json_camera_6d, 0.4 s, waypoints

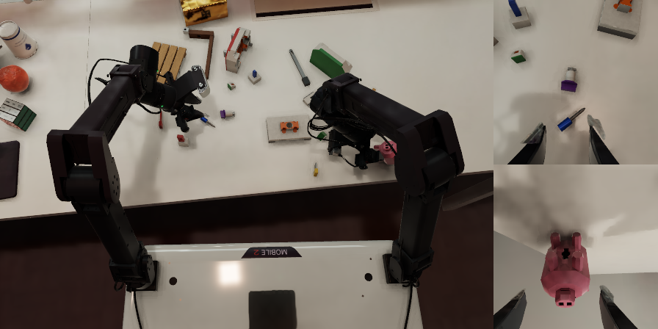R 336 -47 894, 72 33 61, 16 -93 32, 61. L -123 -144 918, 62 10 78, 31 88 -36, 38. Camera 902, -1 -33 -95
{"right": {"position": [0.336, -0.047, 0.894], "rotation": [-0.674, 0.132, 0.727, 0.160, -0.935, 0.317], "gripper": 0.061}, "left": {"position": [-0.123, -0.144, 0.918], "rotation": [0.724, -0.463, -0.511, 0.309, 0.880, -0.360], "gripper": 0.038}}

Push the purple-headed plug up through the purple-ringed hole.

{"right": {"position": [0.336, -0.047, 0.894], "rotation": [-0.674, 0.131, 0.727, 0.160, -0.935, 0.317], "gripper": 0.062}, "left": {"position": [-0.117, -0.145, 0.937], "rotation": [0.683, -0.375, -0.627, 0.198, 0.921, -0.334], "gripper": 0.038}}
